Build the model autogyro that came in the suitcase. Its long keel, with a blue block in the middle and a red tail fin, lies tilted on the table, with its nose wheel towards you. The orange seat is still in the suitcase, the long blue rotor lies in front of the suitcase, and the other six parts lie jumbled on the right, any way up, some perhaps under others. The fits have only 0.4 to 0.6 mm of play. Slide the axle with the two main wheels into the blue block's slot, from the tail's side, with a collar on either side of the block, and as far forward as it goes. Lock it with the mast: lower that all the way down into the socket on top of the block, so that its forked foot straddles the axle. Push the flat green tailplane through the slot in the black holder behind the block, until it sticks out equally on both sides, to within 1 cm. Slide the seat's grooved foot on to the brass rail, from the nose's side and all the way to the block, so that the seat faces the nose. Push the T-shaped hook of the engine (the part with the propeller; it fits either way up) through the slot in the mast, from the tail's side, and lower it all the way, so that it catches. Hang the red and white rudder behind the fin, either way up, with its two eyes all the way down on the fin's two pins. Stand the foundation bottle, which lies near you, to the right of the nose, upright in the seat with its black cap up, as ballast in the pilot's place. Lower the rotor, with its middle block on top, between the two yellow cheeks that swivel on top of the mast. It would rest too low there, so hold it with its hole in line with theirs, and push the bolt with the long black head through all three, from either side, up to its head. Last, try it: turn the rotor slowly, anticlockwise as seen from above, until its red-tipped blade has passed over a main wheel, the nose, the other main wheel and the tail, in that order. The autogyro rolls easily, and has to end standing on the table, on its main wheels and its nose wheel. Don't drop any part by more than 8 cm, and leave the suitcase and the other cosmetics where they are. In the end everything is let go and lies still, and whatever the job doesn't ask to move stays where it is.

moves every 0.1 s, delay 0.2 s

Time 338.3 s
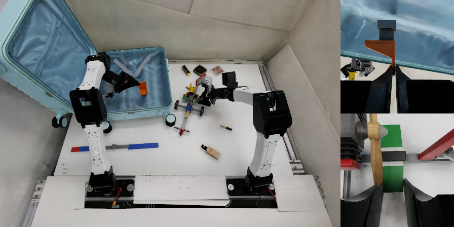C560 R537706392418551527531500595032 L456686401566575508473514595005

L506495505506501501496
L504491506507501502496
L503490506507501502496
L503490506507501502496
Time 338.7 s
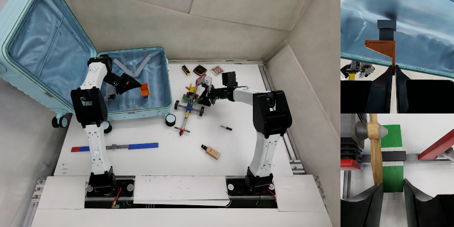C560 R537706392418551527531500595032 L458688401567574507474515595005

L503490506507501502496
L503490505507501502496
L503491503505501502496
L503491501504501502496
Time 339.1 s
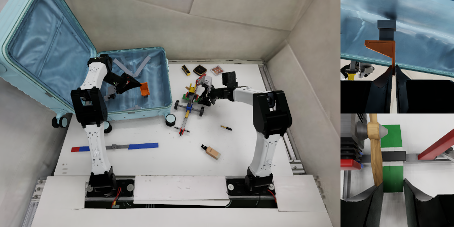C560 R537706392418551527531500595032 L458688401567574509473513595005

L502491500503501502496
L501493500
L499496500
L498500500
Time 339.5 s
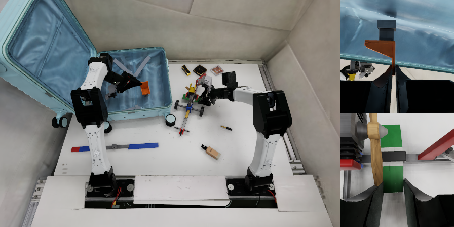C560 R537706392418551527531500595032 L459686402567574511474509596005

L499502500
hold
hold
hold
